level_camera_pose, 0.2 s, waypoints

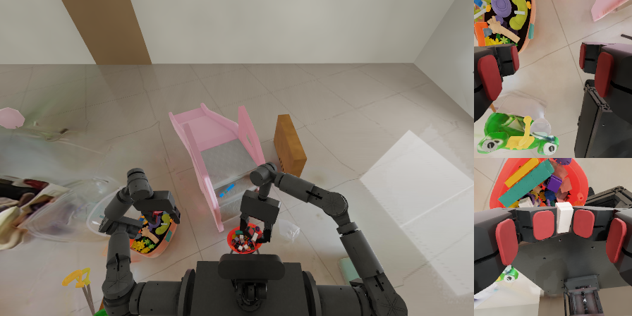R 68 1116 365, -13 94 -31, 92 0 -39, 2. L -406 1102 458, -2 100 1, 100 2 -1, 106. Camera 1623, -1 77 63, 100 1 0
R517779341487594469592500461002 L398776364498600501600502499106

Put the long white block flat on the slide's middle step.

R517777344486594469590499457000 L398776365499600501600501499106
